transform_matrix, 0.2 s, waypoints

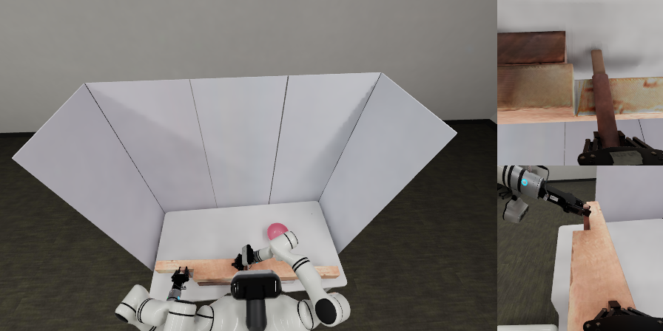R 281 93 157, 1 72 -70, 100 -2 0, 0. L 260 371 186, 89 -2 -46, 3 100 0, 30. Camera -77 34 1421, 66 -4 -75, -5 -100 1
right matrix: 0.016 1.000 0.015 0.281 0.696 -0.022 0.717 0.093 0.718 -0.002 -0.696 0.157; gripper: 0.000
left matrix: -0.460 0.026 0.888 0.260 0.008 1.000 -0.025 0.371 -0.888 -0.004 -0.460 0.186; gripper: 0.030

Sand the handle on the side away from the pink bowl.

right matrix: 0.019 1.000 0.015 0.280 0.705 -0.024 0.709 0.091 0.709 -0.003 -0.705 0.154
left matrix: -0.460 0.025 0.887 0.256 0.009 1.000 -0.023 0.388 -0.888 -0.003 -0.460 0.183; gripper: 0.000
